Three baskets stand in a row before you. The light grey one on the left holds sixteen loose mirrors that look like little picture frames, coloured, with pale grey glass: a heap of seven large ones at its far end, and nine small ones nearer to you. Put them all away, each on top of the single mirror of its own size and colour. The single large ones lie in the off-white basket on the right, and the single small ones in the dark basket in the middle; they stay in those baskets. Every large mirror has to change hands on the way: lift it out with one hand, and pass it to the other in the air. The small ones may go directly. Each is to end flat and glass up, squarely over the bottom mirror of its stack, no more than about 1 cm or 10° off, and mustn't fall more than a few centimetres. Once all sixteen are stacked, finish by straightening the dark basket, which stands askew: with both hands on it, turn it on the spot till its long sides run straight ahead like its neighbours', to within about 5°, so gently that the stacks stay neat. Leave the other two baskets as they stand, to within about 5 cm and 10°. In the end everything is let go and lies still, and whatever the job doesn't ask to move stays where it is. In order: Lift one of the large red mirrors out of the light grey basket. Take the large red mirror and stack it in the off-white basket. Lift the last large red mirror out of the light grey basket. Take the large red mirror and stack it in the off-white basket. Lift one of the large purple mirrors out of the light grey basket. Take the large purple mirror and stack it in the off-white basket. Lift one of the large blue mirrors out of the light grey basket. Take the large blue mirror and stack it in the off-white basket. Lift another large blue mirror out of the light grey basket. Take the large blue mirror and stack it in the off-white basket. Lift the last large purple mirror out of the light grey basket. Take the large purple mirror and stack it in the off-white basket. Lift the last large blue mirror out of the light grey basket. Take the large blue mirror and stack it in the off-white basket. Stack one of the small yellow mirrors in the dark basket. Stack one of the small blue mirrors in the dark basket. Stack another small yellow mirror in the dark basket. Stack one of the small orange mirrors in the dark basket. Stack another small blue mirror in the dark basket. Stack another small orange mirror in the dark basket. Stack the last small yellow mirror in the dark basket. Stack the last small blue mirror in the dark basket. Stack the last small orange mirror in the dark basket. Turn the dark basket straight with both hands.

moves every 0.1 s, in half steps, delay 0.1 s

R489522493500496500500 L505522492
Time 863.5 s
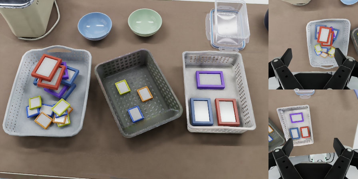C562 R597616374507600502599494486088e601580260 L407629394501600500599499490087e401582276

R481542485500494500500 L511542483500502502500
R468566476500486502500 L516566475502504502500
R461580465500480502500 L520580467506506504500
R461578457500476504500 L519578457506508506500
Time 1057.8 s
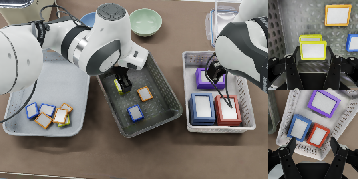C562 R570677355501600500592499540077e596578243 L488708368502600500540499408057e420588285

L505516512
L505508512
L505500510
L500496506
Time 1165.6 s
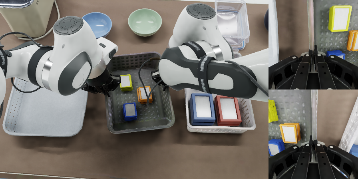C562 R528704361485599498599515509005e591585271 L477704357516599501598484508006e410581269

R505498484502520502495 L497500518502516502494
R505500484502518502495 L497502518502516502494
R505500484502516502495 L497502516502514502494
R503500488500512502495 L497502514502510502494
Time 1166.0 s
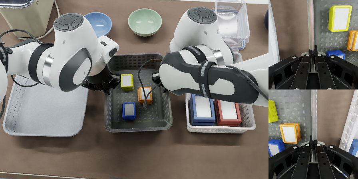C562 R528705359486599499599514502005e591585270 L477704358517599500599483501006e411581270

R503500490500508502495 L497500512500508502494
R503500492500506502495 L497500510
R504500494 L497500508
R504500494 L497500508
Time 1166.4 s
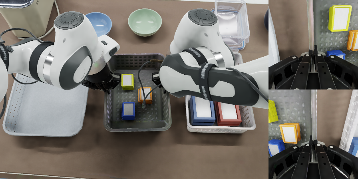C562 R528705359486599500599514500005e591584269 L477704359517599499599483499006e411582271

R504500494 L497500508
R504500494 L496502506
R502500494 L496502506
R502500496 L496502504
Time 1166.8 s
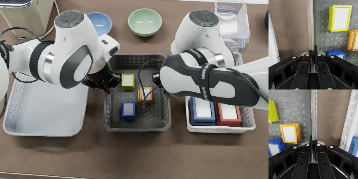C562 R528705358485599500599515498005e591584268 L477704359517599499599483497006e411582272

L494500504
L494500504
L494500504
L494502502
L494502502
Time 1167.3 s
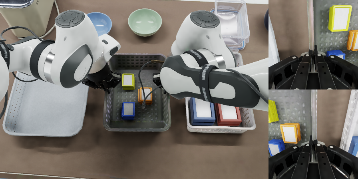C562 R528705358485599500599515498005e591584268 L477704360516599499599484497006e411582272

L494502502
L496502502
L496502502
L496502502
R502498498500500500540 L496502502502496500540
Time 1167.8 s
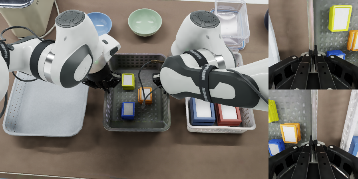C562 R528705358485599500599515498005e591584268 L477704360516599499599484497006e411582272

R502498498500500500540 L496500502502496500540
R502498498500500500540 L496500502502496500540
R496498498500498500528 L502500498500496500529
R486496497500496500516 L511500491500498498517
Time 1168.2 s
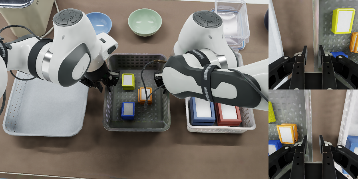C562 R530705358485599501599515496042e591584267 L475704361515599500599485498040e411582272

R484496497 L515500489500500498505
R488476497 L511480489
R494456498 L507458489
R506420502 L497422492
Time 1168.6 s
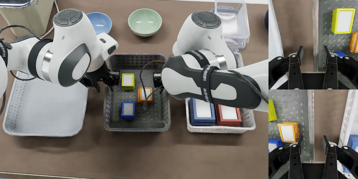C562 R529703357485599500599515498046e591583265 L475704361515599500599485497045e410581270

R514394505 L487390493
R535380508 L466372494
R553378508 L444366496
R575390507498502504540 L419380496500498496540
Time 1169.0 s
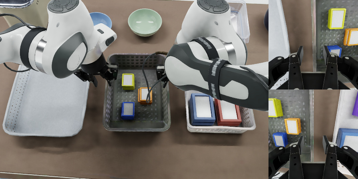C562 R533688357486599501599514499046e593581257 L472689360514599500599486498045e408580263

R589404508498502504540 L405394495500500496540
R591418508498502504540 L403410495500502496540
R589426508498500504529 L409420494500504494530
R557452508498500504516 L441446494502506494518
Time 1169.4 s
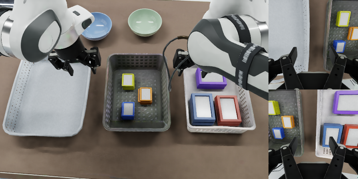C562 R548674357486599500599514498084e595579249 L457675361514599500599486500081e404579254

R527472508 L472466494502506494506
R503490508 L496484494500506494500
R493498509 L503496492500506496500
R491500509 L504498494500506496500
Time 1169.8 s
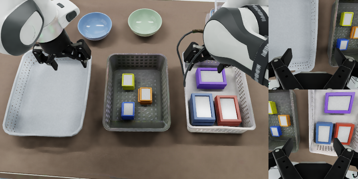C562 R552671357486599501599514498087e596578245 L453671361514599501599486501087e402579250

R493500509 L506498494500506496500
R495500510 L506496494500506496500
R497502510 L506496494500504494500
R497502510 L506496496
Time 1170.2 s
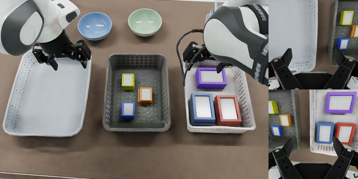C562 R551670357485599500599515498087e596578246 L453671360515599500599485498087e402579250

R499504508 L502496496
R500502506 L498498498
L496498498
hold
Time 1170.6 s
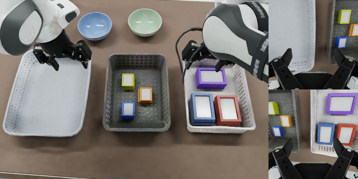C562 R551671358484599500599516498087e596578247 L454671360516599500599484497087e402579250

hold
hold
hold
hold
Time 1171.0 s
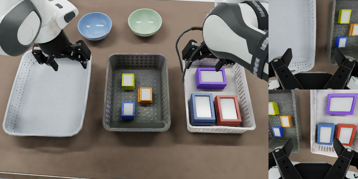C562 R551671358484599500599516498087e596578247 L453670360516599500599484498087e402579249

hold
hold
hold
hold
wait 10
